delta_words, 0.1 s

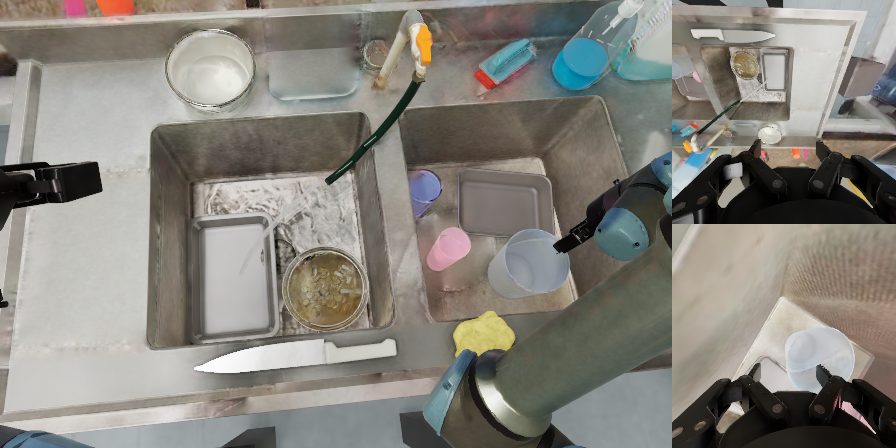R 547 980 303, -8 100 -5, -81 -10 -58, 88. L -270 437 190, -6 86 50, -99 0 -10, 88. Camera 1175, 4 95 32, 100 -4 0

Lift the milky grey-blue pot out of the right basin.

R right 1 down 4 tipaway 0
